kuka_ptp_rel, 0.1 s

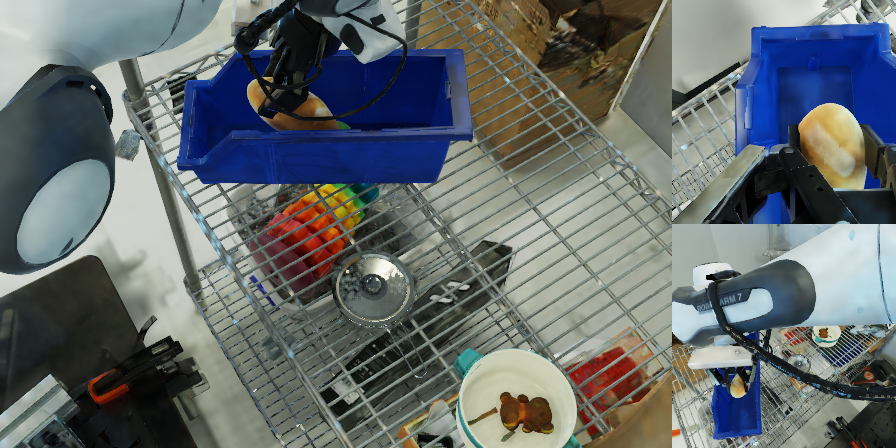R joints 24 57 1 -66 19 105 47, 584 367 131, -39 20 -90, 49 87 -2, 46. Camera 341 -244 931, 24 44 -86, 88 -48 0

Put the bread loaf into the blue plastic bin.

PTP_REL {A1 -0.12, A2 -0.06, A3 0.05, A4 -0.66, A5 0.26, A6 0.55, A7 -0.18}
GRIP(5.7)
